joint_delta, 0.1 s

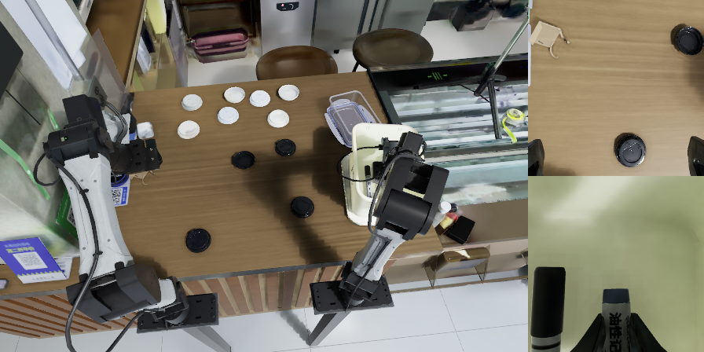R joints -31 100 54 -16 -9 -21, 349 -413 30, 48 -11 -87, -15 -99 4, 16. L joints 15 76 95 -81 13 8, 280 263 296, 49 -11 -87, 3 -99 14, 89. Camera -189 -4 902, 55 -3 -83, -9 -100 -3

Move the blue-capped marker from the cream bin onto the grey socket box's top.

R500413647339499501484 L554486388587726398487
